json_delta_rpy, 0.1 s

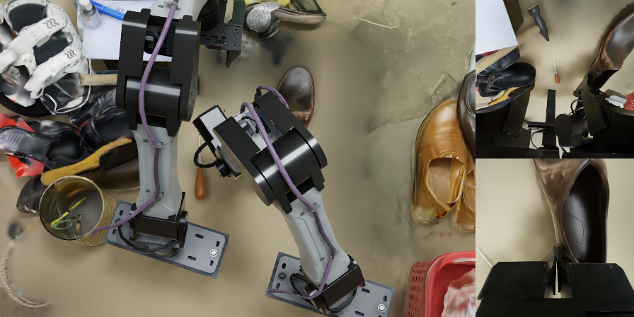R 232 46 50, 53 -19 -83, -11 -98 15, 0. L 342 196 210, -1 0 -100, 20 -98 0, 87. Camera -82 -9 1239, 24 8 -97, 31 -95 0

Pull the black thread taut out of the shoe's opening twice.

{"right": {"position": {"x": 0.5, "y": 0.9, "z": -0.3}}}
